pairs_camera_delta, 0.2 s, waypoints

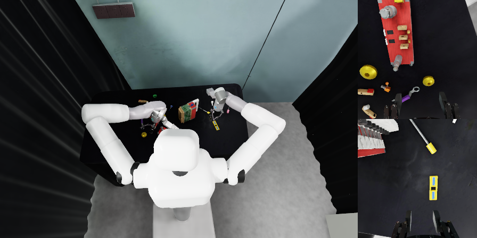R 237 -5 1310, -1 48 88, 94 -29 17, 38. L -160 54 1262, -19 39 90, -45 78 -43, 69. Camera 1278, 0 -48 -88

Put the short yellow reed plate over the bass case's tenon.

R: position x=+20 y=+5 z=+23 rotation rx=-0.3 ry=+0.1 rz=-0.3 grip=-1 | L: position x=+30 y=+5 z=+6 rotation rx=+0.5 ry=-0.5 rz=+0.3 grip=+1
